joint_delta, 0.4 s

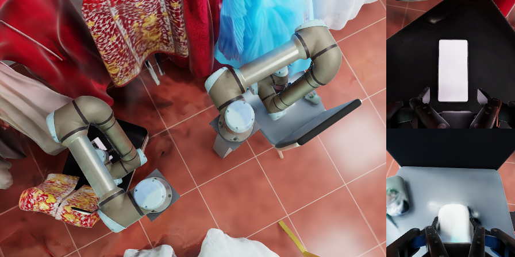R joints -13 -7 127 -214 -110 -98, -35 -564 484, -34 3 -94, 9 100 1, 58. L joints 81 -1 127 -224 -89 -185, 344 317 459, 14 -1 -99, -6 -100 0, 88. Camera -143 136 2888, 12 -11 -99, -66 -76 0

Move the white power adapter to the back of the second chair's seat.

R325541540443498575460
